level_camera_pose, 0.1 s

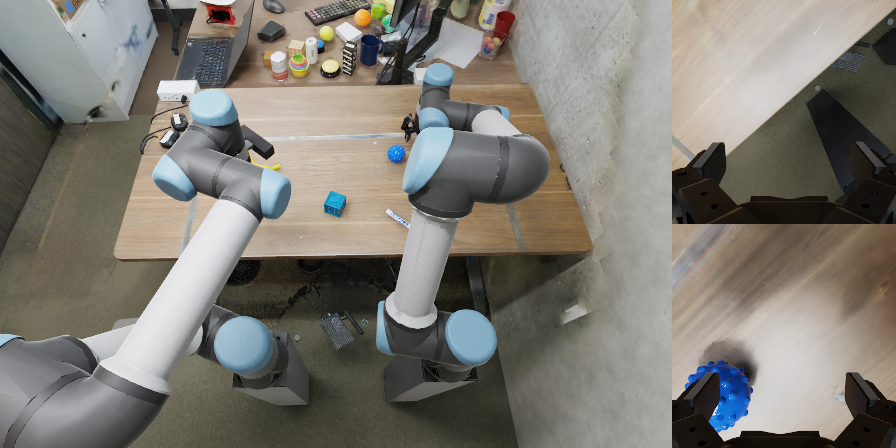R 273 977 822, 1 100 0, 76 0 -65, 85. L -219 764 485, -1 100 -1, 76 0 -65, 85. Camera 1062, 0 88 48, 100 0 0
R568744456501600500576500435085 L445691371499600499576500435085

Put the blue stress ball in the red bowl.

R563745456
